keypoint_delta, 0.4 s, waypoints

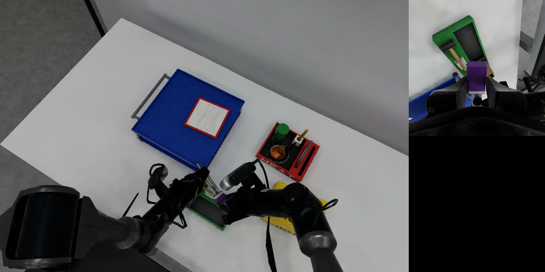R 60 684 110, -55 82 15, -71 -37 -59, 27. L -3 680 185, 59 37 72, -44 89 -9, 7. Camera 835, 0 92 39, 100 0 0

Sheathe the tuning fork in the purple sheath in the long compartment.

R500500500481490484519510516 L503501496503493501497506499
